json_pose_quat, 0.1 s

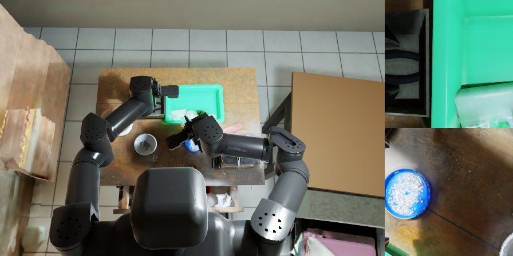R 377 -74 62, 0 1 -100, 88 47 1, 101. L 555 125 16, 0 0 -100, -100 -3 0, 50. Camera 57 -42 1259, 30 -1 -95, -1 -100 1
{"right": {"position": [0.377, -0.074, 0.062], "rotation": [0.000, -0.515, -0.857, -0.005], "gripper": 0.101}, "left": {"position": [0.555, 0.125, 0.016], "rotation": [0.000, -0.717, 0.697, 0.000], "gripper": 0.050}}

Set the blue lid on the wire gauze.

{"right": {"position": [0.377, -0.070, 0.032], "rotation": [0.000, -0.448, -0.894, 0.001]}, "left": {"position": [0.555, 0.125, 0.045], "rotation": [0.000, -0.718, 0.696, -0.001]}}
